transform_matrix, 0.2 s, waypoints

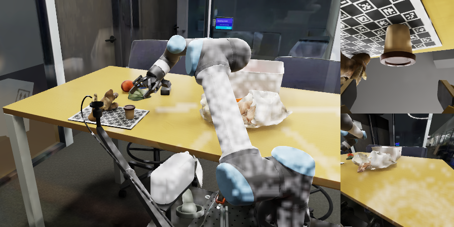R 547 520 105, -64 55 -53, -65 -76 1, 85. Camera -762 300 568, 92 5 -39, 6 -100 0
matrix: 0.396 -0.654 -0.644 0.547 -0.350 -0.756 0.553 0.520 -0.849 0.006 -0.528 0.105; gripper: 0.085

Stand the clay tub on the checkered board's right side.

done
